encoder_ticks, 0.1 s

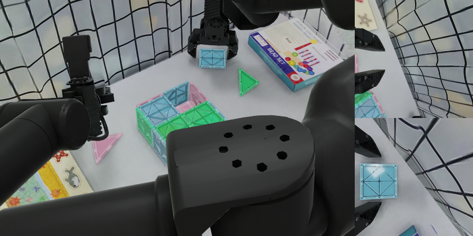R joints -69 -21 92 -46 -141 11 -57, 611 -228 18, 28 -20 -94, -61 -79 -1, 87. L joints -79 61 -103 -111 90 15 27, 542 169 160, 69 -32 -64, -42 -91 0, 40. Camera -108 381 872, 53 -36 -77, -56 -83 0
1269,1810,3093,1524,440,2175,1403,87,1150,2746,871,785,3077,2215,2359,40

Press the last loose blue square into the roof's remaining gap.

1276,1823,3098,1549,443,2180,1417,88,1150,2746,871,785,3077,2215,2359,40
